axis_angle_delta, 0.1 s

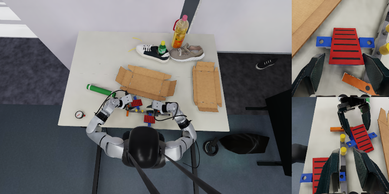R 243 -11 101, 3 88 -48, 100 -4 -1, 20. L 295 99 33, 26 -66 -71, -93 -36 0, 59. Camera 14 4 1000, 33 0 -95, 6 -100 2

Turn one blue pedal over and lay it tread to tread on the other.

right position: 0.1 -1.1 1.5; rotation: 0.83 -0.47 0.30 1.1; gripper: 1.9
left position: -0.1 -0.3 -0.1; rotation: -0.52 -0.27 -0.81 0.4; gripper: 6.0
